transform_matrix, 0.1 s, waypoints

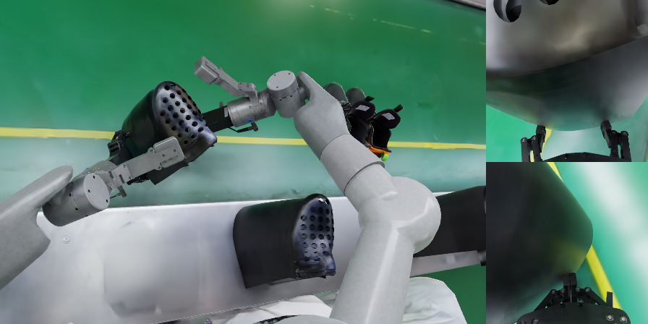R 491 -177 52, -9 70 -71, 87 -30 -40, 0. L 445 -86 57, 50 -61 -62, -86 -46 -24, 70. Camera 157 203 926, 26 -51 -82, -16 -86 49
right matrix: 0.490 0.868 -0.085 0.491 0.650 -0.298 0.699 -0.177 0.581 -0.398 -0.710 0.052; gripper: 0.000
left matrix: 0.137 -0.855 0.500 0.445 -0.651 -0.458 -0.605 -0.086 0.747 -0.243 -0.620 0.057; gripper: 0.070

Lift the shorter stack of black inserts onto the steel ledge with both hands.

right matrix: 0.485 0.868 -0.105 0.481 0.651 -0.278 0.707 -0.167 0.584 -0.411 -0.700 0.054
left matrix: 0.121 -0.853 0.507 0.439 -0.640 -0.457 -0.617 -0.089 0.759 -0.250 -0.602 0.064
